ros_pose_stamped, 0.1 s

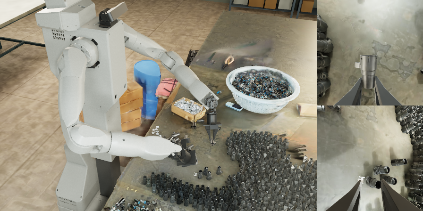R 629 -196 89, 33 57 -75, 90 5 43, 31. L 668 57 59, 17 -40 -90, -94 -33 -3, 19. Camera 899 -1446 1310, -29 77 -56, 94 35 0
right_pose: {position: {x: 0.6287, y: -0.1958, z: 0.0893}, orientation: {x: -0.594, y: -0.723, z: -0.348, w: 0.059}}
right_gripper: {position: 0.0309}
left_pose: {position: {x: 0.6682, y: 0.0574, z: 0.0591}, orientation: {x: 0.794, y: -0.566, z: 0.190, w: 0.114}}
left_gripper: {position: 0.0188}

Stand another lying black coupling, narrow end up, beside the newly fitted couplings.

right_pose: {position: {x: 0.6307, y: -0.1947, z: 0.0892}, orientation: {x: -0.543, y: -0.771, z: -0.329, w: 0.055}}
right_gripper: {position: 0.0301}
left_pose: {position: {x: 0.6672, y: 0.0507, z: 0.0322}, orientation: {x: 0.838, y: -0.503, z: 0.183, w: 0.107}}
left_gripper: {position: 0.0155}
